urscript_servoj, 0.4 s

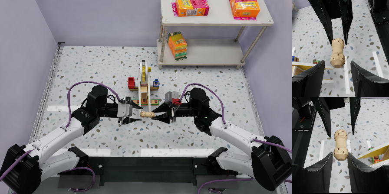R joints 35 65 28 24 -55 -13, 182 -23 189, 2 99 -13, 100 -1 4, 27. L joints -34 59 33 4 53 34, 181 38 194, 2 -97 -23, -96 4 -26, 49. Camera -170 15 961, 49 0 -87, 0 -100 1
servoj([0.6040, 1.1332, 0.4968, 0.4168, -0.9541, -0.2247]) # right
rq_move(177) # right
servoj([-0.5866, 1.0367, 0.5724, 0.0721, 0.9220, 0.5968]) # left
rq_move(109) # left

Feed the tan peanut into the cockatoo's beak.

rq_move(255) # right
servoj([-0.5998, 1.0468, 0.5683, 0.1168, 0.9005, 0.5704]) # left
rq_move(107) # left
